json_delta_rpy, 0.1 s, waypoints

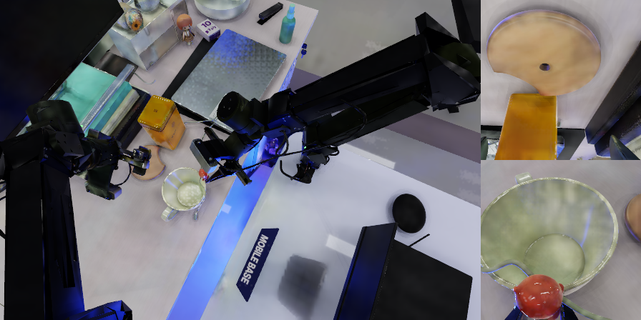R 215 -115 281, 37 74 -56, 88 -47 -3, 20. L 400 -83 306, 5 -44 -90, 99 13 -1, 82. Camera 70 -10 823, 16 -31 -94, -89 -46 0

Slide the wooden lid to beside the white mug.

{"right": {"position": {"x": -3.6, "y": 2.6, "z": 1.1}, "rotation": {"roll": 0.5, "pitch": 0.5, "yaw": 0.5}, "grip": 0.00}, "left": {"position": {"x": 0.8, "y": -13.2, "z": -19.7}, "rotation": {"roll": -0.4, "pitch": 0.1, "yaw": -0.1}, "grip": 0.95}}
